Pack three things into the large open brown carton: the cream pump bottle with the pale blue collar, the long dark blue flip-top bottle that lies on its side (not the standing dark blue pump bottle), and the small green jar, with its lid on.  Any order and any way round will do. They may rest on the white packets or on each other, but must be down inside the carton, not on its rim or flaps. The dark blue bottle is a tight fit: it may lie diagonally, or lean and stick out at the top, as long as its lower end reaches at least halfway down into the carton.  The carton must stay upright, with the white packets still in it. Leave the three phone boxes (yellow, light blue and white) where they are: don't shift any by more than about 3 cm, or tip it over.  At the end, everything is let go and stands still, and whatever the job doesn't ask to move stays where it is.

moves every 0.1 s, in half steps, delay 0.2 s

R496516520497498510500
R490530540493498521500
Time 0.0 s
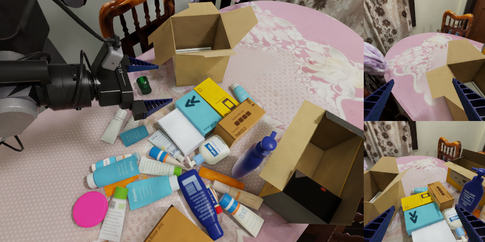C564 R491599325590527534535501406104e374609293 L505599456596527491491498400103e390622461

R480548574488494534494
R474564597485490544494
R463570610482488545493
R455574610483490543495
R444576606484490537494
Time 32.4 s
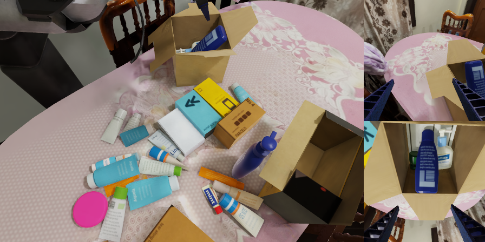C564 R519603396536593506483500599090e446559347 L505599456596527491491498400103e390622461

hold
hold
hold
hold
hold
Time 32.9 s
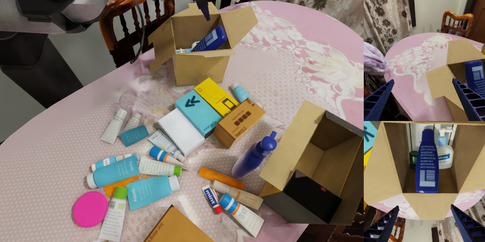C564 R519603396536593506484500599090e446559347 L505599456596527491491498400103e390622461

hold
hold
hold
hold
hold
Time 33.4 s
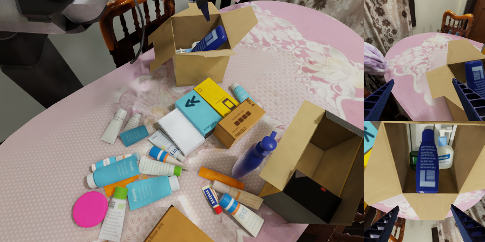C564 R519603396536593506484500599090e446560347 L505599456596527491491498400103e390622461

hold
hold
hold
hold
hold
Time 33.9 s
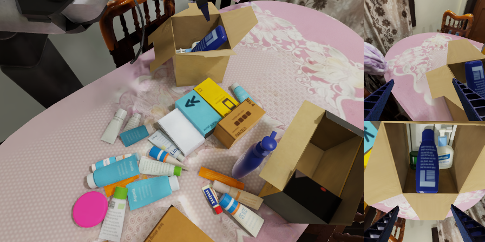C564 R519603396536593506484500599090e446560347 L505599456596527491491498400103e390622461

done
